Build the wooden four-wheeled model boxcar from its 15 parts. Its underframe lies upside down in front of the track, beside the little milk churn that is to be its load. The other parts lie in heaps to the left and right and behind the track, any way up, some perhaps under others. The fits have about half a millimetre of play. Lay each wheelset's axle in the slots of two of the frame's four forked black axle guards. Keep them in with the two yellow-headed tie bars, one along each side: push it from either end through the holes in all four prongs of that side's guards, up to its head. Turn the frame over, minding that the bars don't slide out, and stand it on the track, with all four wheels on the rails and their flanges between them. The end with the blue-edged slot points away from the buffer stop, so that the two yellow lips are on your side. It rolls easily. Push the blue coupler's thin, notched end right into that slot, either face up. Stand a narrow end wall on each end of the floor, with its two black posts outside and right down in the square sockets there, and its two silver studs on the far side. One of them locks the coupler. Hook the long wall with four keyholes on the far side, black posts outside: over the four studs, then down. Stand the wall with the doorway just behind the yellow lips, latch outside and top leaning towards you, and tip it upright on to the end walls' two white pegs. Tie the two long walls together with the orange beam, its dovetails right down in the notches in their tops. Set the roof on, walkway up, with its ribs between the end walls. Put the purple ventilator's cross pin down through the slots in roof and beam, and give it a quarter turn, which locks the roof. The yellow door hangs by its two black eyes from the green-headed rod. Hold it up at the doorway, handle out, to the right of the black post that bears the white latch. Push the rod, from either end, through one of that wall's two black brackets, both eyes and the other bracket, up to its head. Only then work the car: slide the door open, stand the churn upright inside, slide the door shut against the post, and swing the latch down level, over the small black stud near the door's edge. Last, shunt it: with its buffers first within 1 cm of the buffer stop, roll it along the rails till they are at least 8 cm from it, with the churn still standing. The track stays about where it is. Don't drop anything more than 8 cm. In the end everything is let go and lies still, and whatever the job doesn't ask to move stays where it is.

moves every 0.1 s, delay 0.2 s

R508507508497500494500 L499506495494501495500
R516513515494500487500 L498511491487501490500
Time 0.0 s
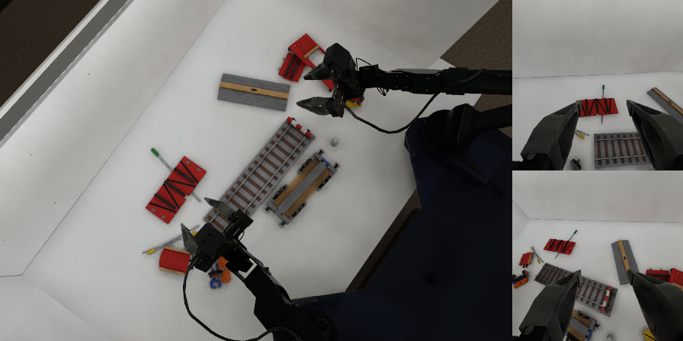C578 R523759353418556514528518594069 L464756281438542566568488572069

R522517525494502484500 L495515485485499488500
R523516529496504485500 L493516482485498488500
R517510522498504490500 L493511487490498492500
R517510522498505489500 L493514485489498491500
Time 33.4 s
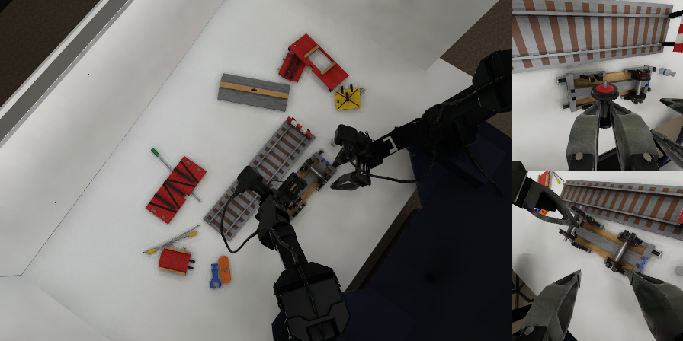C578 R547800310438575477517542589069 L520804297526592529561461569008

L502502497
L501501498
hold
hold
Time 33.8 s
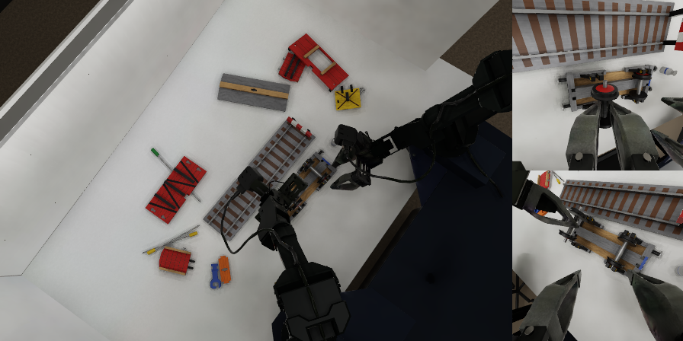C578 R547800310438575477517542589069 L520804297526592528561461569008

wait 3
L500502500
L500504500499500501494
L501506499498500502494
L501506500
L500504500
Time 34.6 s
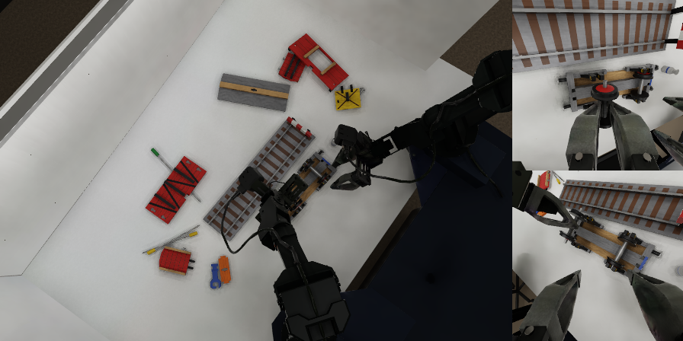C578 R547800310438575477517542589069 L520805297526593528562462568008

L500502501
hold
hold
hold
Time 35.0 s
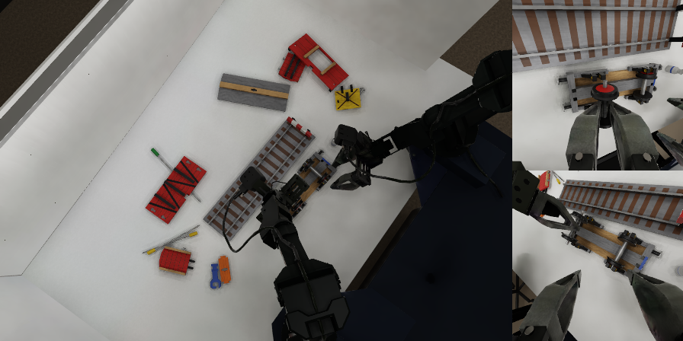C578 R547800310438575477517542589069 L521806296525593527563464569008

L499501501
L499502501
L499503500
L499503501
L499504500
L499504500
L499505500
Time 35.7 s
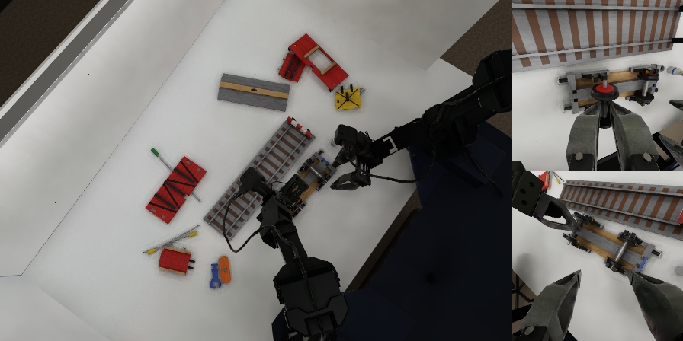C578 R547800310438575477517542589069 L520807296525593526563464569008

L499507499
L499508499
L499508498
L499508498
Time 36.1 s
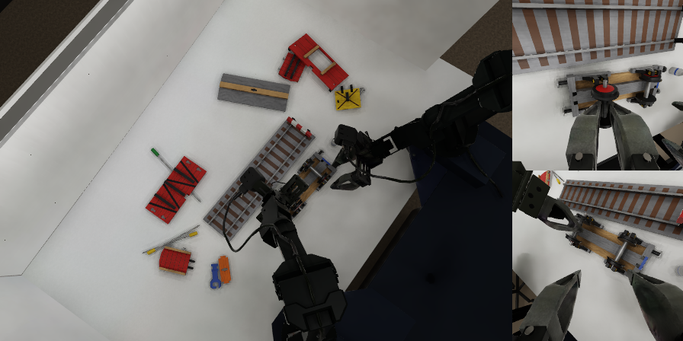C578 R547800310438575477517542589069 L520809297525593527563464569008

L499508498
L498508498
L498508498
L499508498
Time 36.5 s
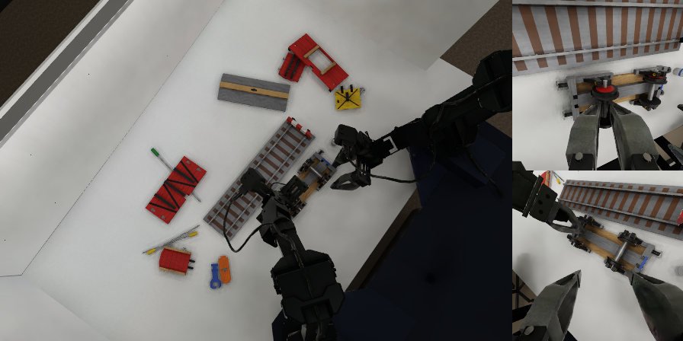C578 R547800310438575477517542589069 L520812297525593527563464569008

L499508498
L499506498
L499503498
L499501498
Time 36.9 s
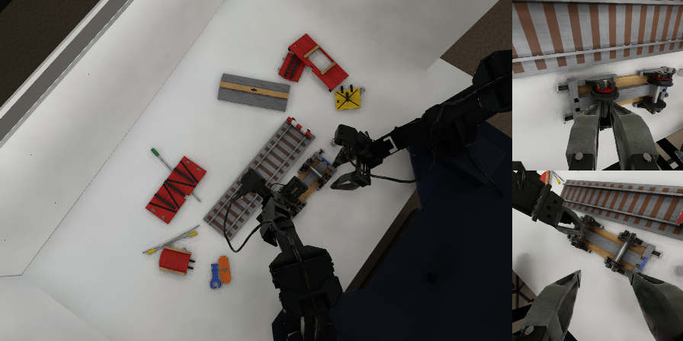C578 R547800310438575477517542589069 L520815297525593527563464569008

L499501498
L499501498
L499501498
L499501498
hold
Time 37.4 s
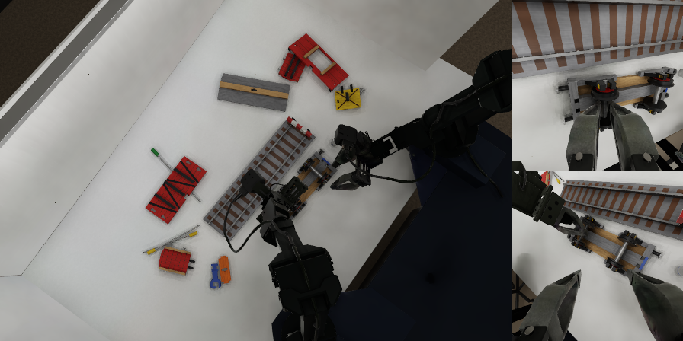C578 R547800310438575477517542589069 L520815297525593527563463569008

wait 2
L499500499499499501514
L499500499499499501510
L499501499500500500507
hold
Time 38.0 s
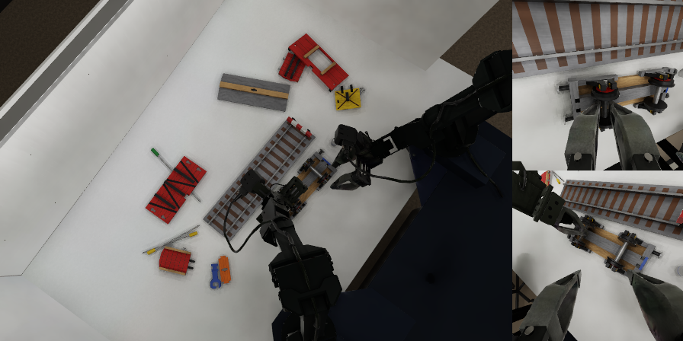C578 R547800310438575477517542589069 L520815296524593526563464569013

hold
hold
hold
hold
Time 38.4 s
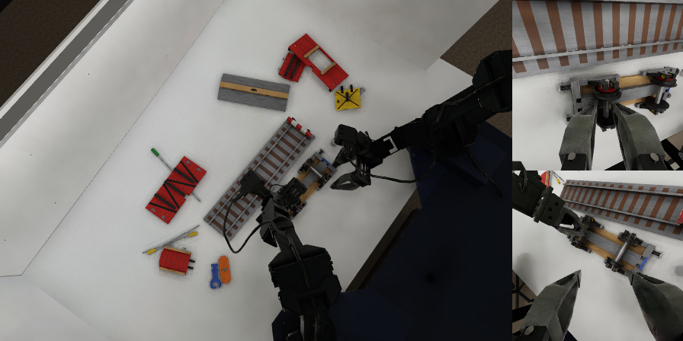C578 R547800310438575477517542589069 L520815296525593527563464569017

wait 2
R500500500505495500462 L497486497
R499500501511490499462 L493471493
R497499500510492500476 L493474495
R493497498510491500494 L492478495503506502500
R491496496512488500500 L492480493505512503500
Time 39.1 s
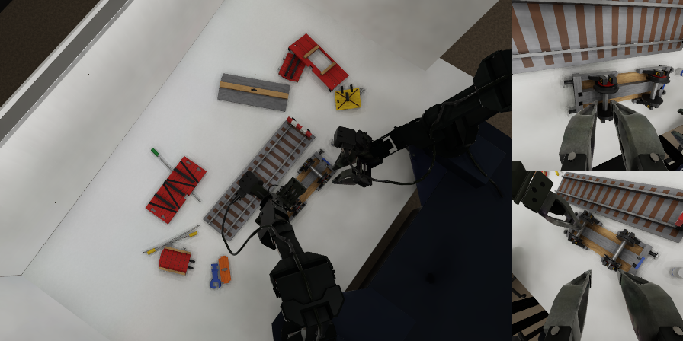C578 R548801311441578479511534593035 L519810295525593526562464570017

R488496496514485500500 L484481491507516504500
R486495496515485499500 L478483491509519504500
R484496496514485498500 L470487489509519504507
R484497495513485497500 L465489487509519504507
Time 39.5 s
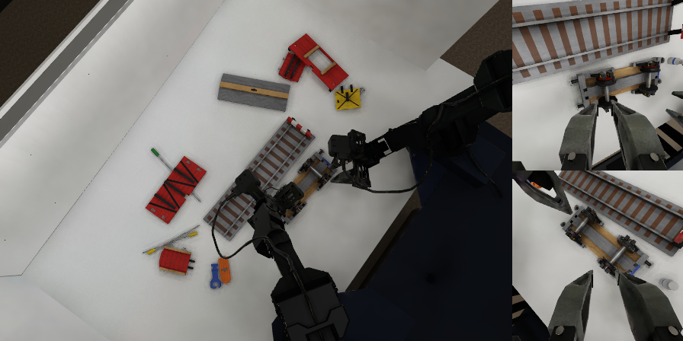C578 R546801311445582483497519598032 L515804292526592528573462557017

R487497495509490498500 L476492490506512502500
R488497495508490498500 L474493492506510502500
R486497495508489497500 L470493492507513503500
R485497495507489497500 L467493492507513503500
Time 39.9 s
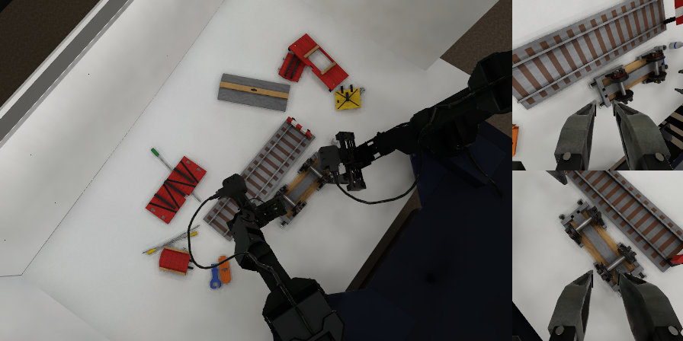C578 R542801311451586487481503598032 L505801287529591531585460536023

R486498495505490496500 L464494491506512503500
R486498495505491496500 L463495491506513503500
R485497496505491496500 L460496489507513503500
R484498496505490496500 L458496489507513503500
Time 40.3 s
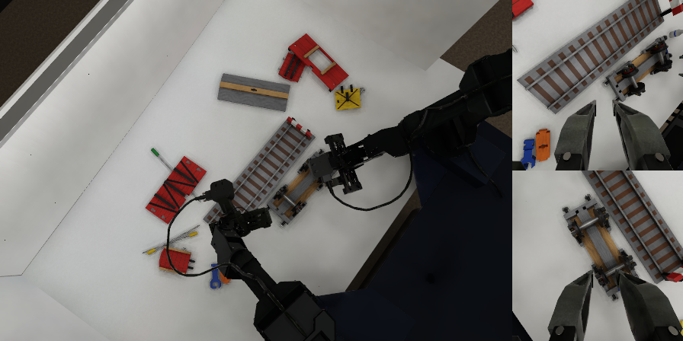C578 R539802310458590489465496594032 L493799283532589533590461518023

R485499497505490496500 L458497488506513502500
R485498497504490496500 L459497488506513502500
R488497498502493497500 L471498493504509502500
R489498498502494497500 L470498493504508502500
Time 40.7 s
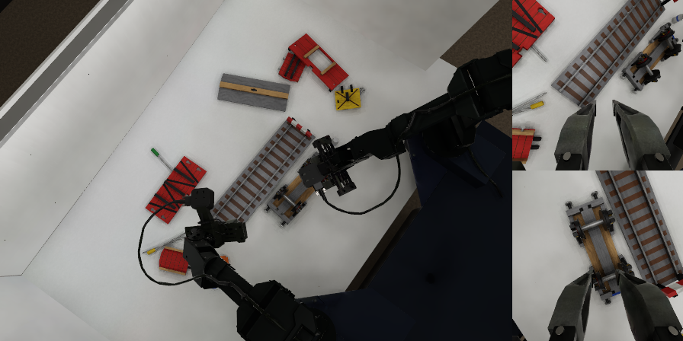C578 R536803309466593490451492587032 L479799277535587534593462501023

R489499497502492496500 L467498492505511503500
R488499496502490495500 L460498489506512503500
R490498497501493497500 L470498492505508502500
R490498498501493497500 L470498493505508502500
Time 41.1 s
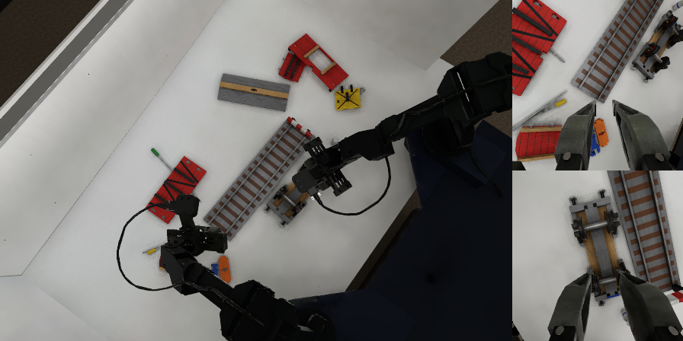C578 R534804309473596490441492580032 L468799273537586534593465487023

R491499497501491496500 L466498492506511503500
R491501497501490495500 L460498489506513503500
R492499497500493497500 L469498492504508502500
R492503496499495498500 L469498493504509503500
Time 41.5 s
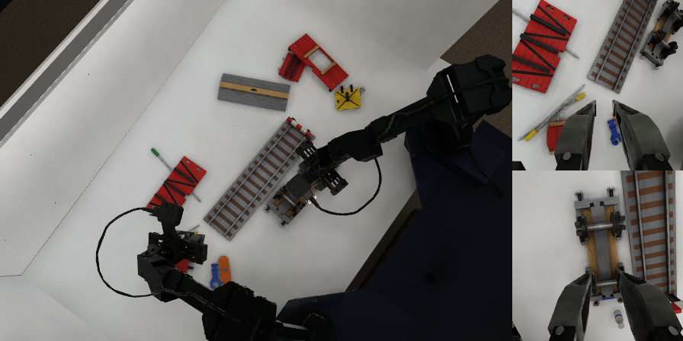C578 R533805309481598489432495573032 L458799270540585535591468474023

R492507496499496498500 L466499492506512503500
R492511496499495497500 L460499489507514503500
R493505497499497499500 L470498492505508503500
R494500497 L470498492505509503500
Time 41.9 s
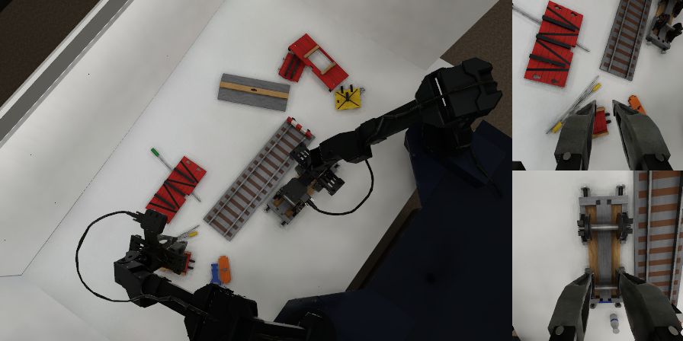C578 R532809308487598488426498568032 L447800266543583534587471461023

R494496498 L466499492506513504500
R493495497 L465499492507514504500
R494495497 L462500489507515504500
R493494497 L460501490508516504500
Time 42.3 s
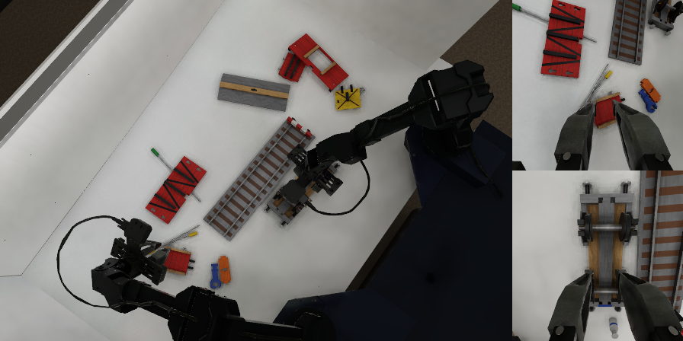C578 R532810308488599488426499567032 L437802262545582534582476448023

R495495498 L470499493506513503500
R496496499 L474500494507514504500
R498498499 L475500495508515505500
R499498500 L480499497507513504500
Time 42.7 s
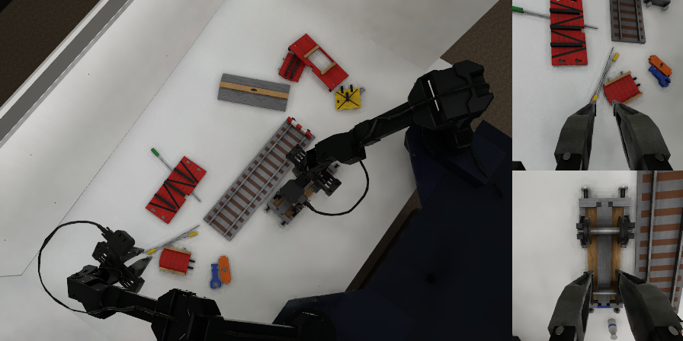C578 R531810308487598487426499567032 L426804258549581532572483433023

R499498500 L483500497507514504500
R499498500 L486501498508516505500
L489498501506512504500
L494498502504508503500
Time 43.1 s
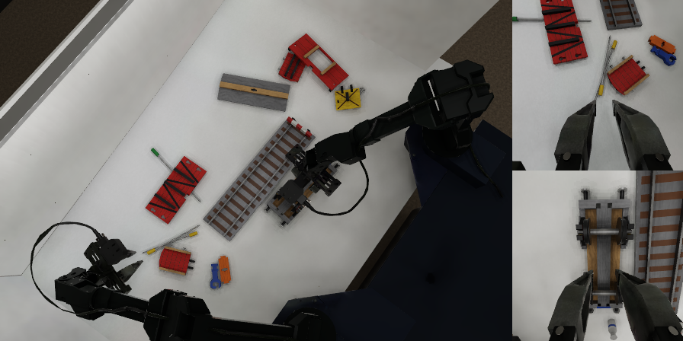C578 R530809308487598487426499567032 L421807257552580530559492420023

L498499503503505503500
L500500505503504503500
L501500505502504502500
L503500506502504502500
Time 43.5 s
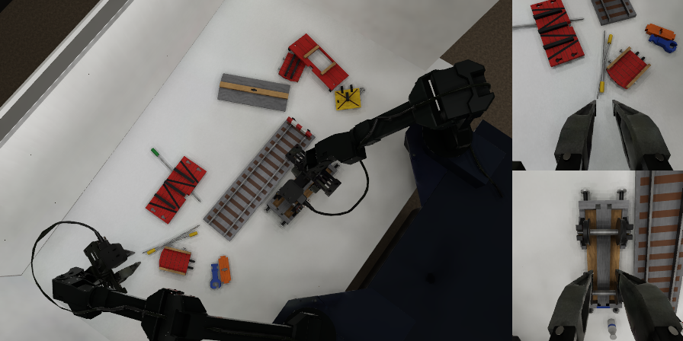C578 R530809308486598487426499567032 L420809256552580530554496416023

L504502506502505501500
L503500506502504501500
L502497506501503501500
L500495506
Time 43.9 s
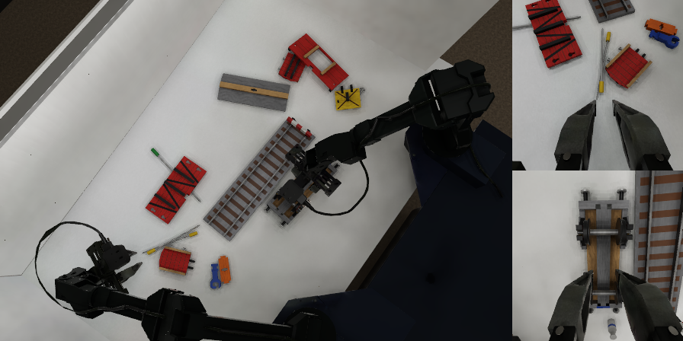C578 R530809308486598487426499567032 L421811256553580529551498414023

L500494506
L500494506
L500494506
L500494505
L499494503
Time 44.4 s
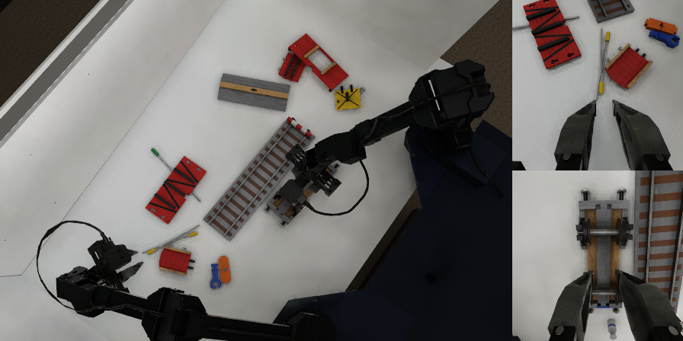C578 R530809308486598487426499567032 L421812257553580529550498414023

L498495501
L498495500
L497495500
L498496500
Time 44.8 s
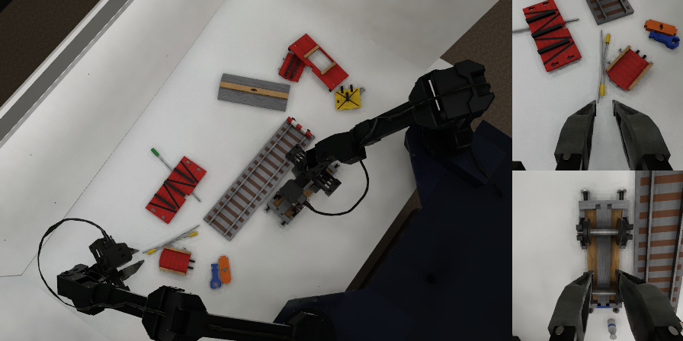C578 R530809308486598487426499567032 L422812258554580528549498413023

L498497500
hold
hold
hold
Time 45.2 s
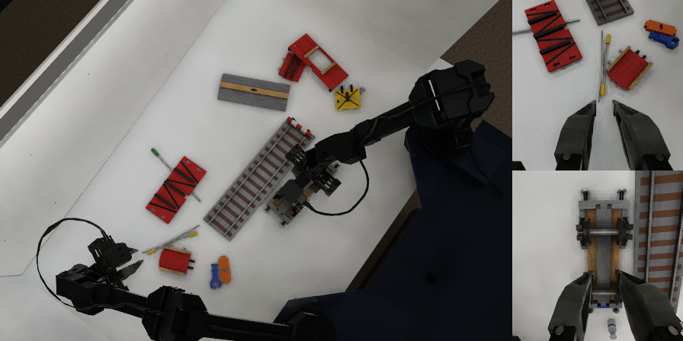C578 R530809308486598487426499567032 L421811258553580528549498413023

L505507503
L508513505501500499500
L510513506
L511512506
L512513505
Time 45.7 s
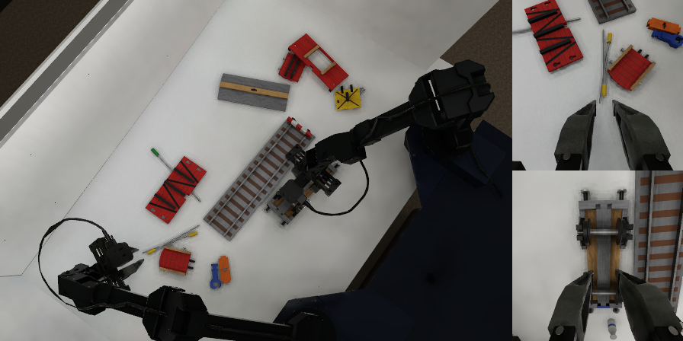C578 R530809308486598487426499567032 L422812259552580529550500413023

L510510504
L508509504
L509509503
L508507502
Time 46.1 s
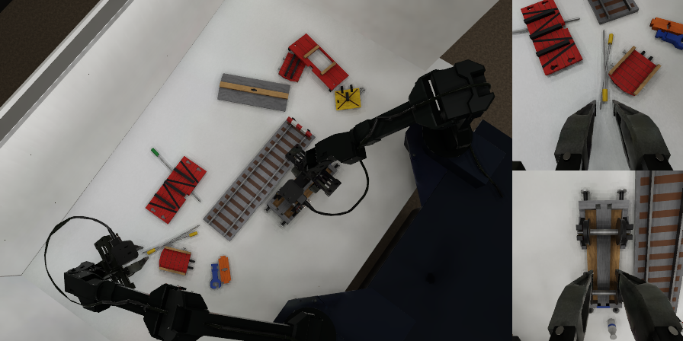C578 R530809308486598487426499567032 L424815260552580530549500413023

L508508502
L508508503
L507507503
L507508502
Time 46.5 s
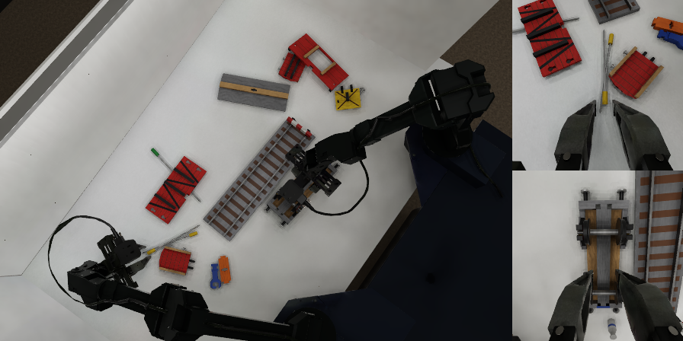C578 R530809308486598487426499567032 L425816261553580530550500413023

L507508502
L506507501
L506506501
L505506500
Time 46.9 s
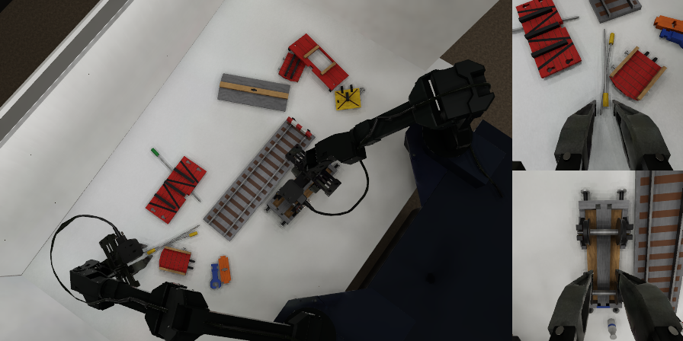C578 R530809308486598487426499567032 L426818261552580530550500413023

L505505500
L506505500
L505505500
L505505500
L504504501
L503504500
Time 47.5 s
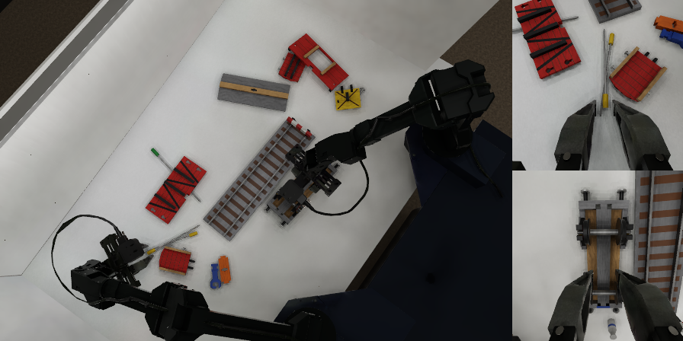C578 R530809308486598487426499567032 L426818261553580530549500413023

L501503500
L501503500
hold
hold
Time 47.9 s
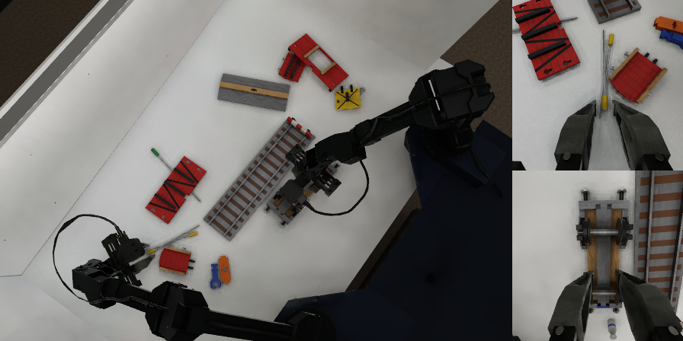C578 R530809308486598487426499567032 L427819261553579529549499413023

hold
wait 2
L500499500500500500477
L499499500500500500477
L500499500500500500489
